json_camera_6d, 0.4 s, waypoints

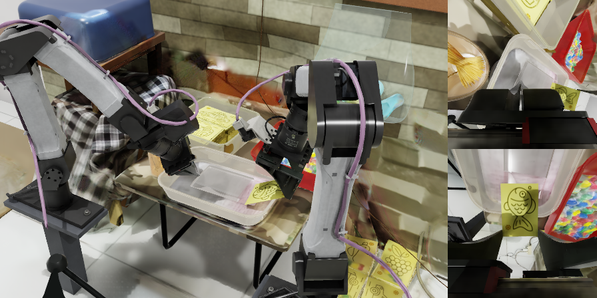R 147 72 1052, -25 75 61, 35 -51 78, 82. L -69 51 1155, 41 23 88, 86 -42 -28, 0. Camera 721, 1 -83 -55
{"right": {"position": [0.147, 0.072, 1.052], "rotation": [-0.902, -0.411, 0.133, 0.350, -0.515, 0.783], "gripper": 0.082}, "left": {"position": [-0.069, 0.051, 1.155], "rotation": [-0.309, -0.876, 0.369, 0.860, -0.423, -0.284], "gripper": 0.000}}

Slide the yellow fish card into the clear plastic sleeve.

{"right": {"position": [0.139, 0.075, 1.065], "rotation": [-0.903, -0.415, 0.110, 0.331, -0.509, 0.794], "gripper": 0.040}, "left": {"position": [-0.068, 0.054, 1.156], "rotation": [-0.314, -0.873, 0.372, 0.858, -0.429, -0.283], "gripper": 0.000}}
